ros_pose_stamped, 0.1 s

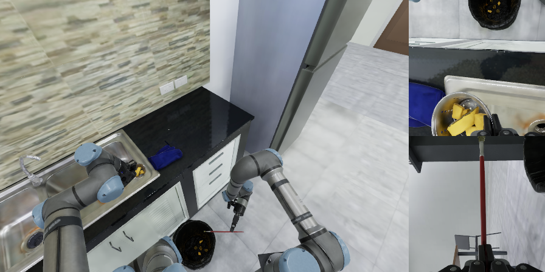R 263 -161 -385, -85 53 0, -1 -1 -100, 5. L 404 335 137, 28 -8 -96, -65 72 -25, 6. Camera -53 5 872, 68 -3 -73, -8 -100 -3
right_pose: {position: {x: 0.2635, y: -0.1612, z: -0.3854}, orientation: {x: -0.620, y: -0.339, z: 0.346, w: 0.618}}
right_gripper: {position: 0.0047}
left_pose: {position: {x: 0.4044, y: 0.3354, z: 0.1372}, orientation: {x: -0.362, y: 0.920, z: -0.089, w: 0.117}}
left_gripper: {position: 0.0062}

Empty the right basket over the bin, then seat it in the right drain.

right_pose: {position: {x: 0.2633, y: -0.1614, z: -0.3855}, orientation: {x: -0.620, y: -0.339, z: 0.346, w: 0.618}}
right_gripper: {position: 0.0004}
left_pose: {position: {x: 0.4099, y: 0.2636, z: 0.0998}, orientation: {x: -0.353, y: 0.919, z: -0.136, w: 0.112}}
left_gripper: {position: 0.0001}
